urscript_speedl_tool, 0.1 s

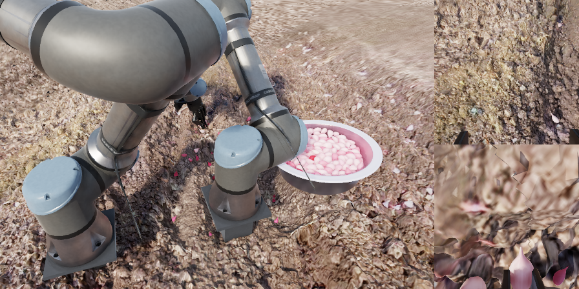R -68 780 1170, 28 96 4, 28 -13 95, 21. L -516 221 754, -14 88 45, 95 -1 31, 88. Camera 753, 0 61 79, 100 0 0

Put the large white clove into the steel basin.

speedl(in_tool([-0.019, 0.009, -0.070, 0.00, 0.00, 0.00]), a=5) # right
rq_move(255) # right
speedl(in_tool([0.000, 0.000, 0.000, 0.00, 0.00, 0.00]), a=5) # left
rq_move(0) # left
